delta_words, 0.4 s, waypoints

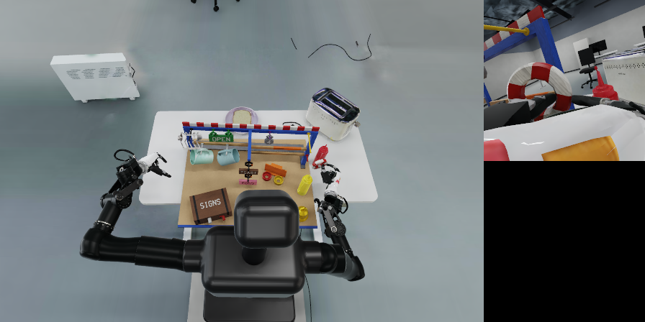R 401 1111 636, -34 -22 92, 87 30 39, 16, tips -44 122 187, -51 169 198, -51 123 149, -71 125 142, -93 128 136. L -325 1030 563, 73 68 2, -36 37 86, 89, tips -1 111 174, -4 221 177, 17 140 131, 32 150 122, 53 158 115. Camera 1299, 0 86 51, 100 0 0

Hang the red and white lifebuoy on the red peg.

R right 5 down 52 away 14 tipnear 3 cw 7 tipleft 7 close 16t500500500 L right 0 tipaway 0 open 4t500500500i500499500
